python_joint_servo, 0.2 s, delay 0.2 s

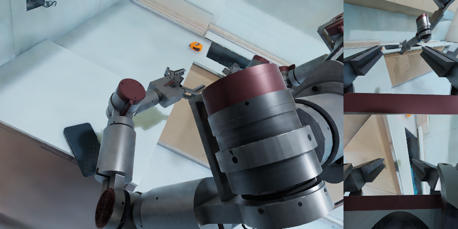R joints 114 -81 -124 -97 -40 118 10, 352 -477 4, 47 -72 -51, 4 -56 83, 61. L joints 65 85 -60 -80 -102 46 79, 318 -28 156, 0 -100 -2, -100 0 2, 81. Camera 42 669 621, 28 -69 -66, -70 -62 35
right.servo_j([1.990, -1.415, -2.173, -1.701, -0.694, 2.058, 0.170])
right.gripper.move(0.061)
left.servo_j([1.132, 1.481, -1.053, -1.390, -1.777, 0.796, 1.378])
left.gripper.move(0.081)

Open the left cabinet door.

right.servo_j([1.911, -1.490, -2.383, -1.287, -0.890, 1.982, 0.384])
right.gripper.move(0.060)
left.gripper.move(0.083)
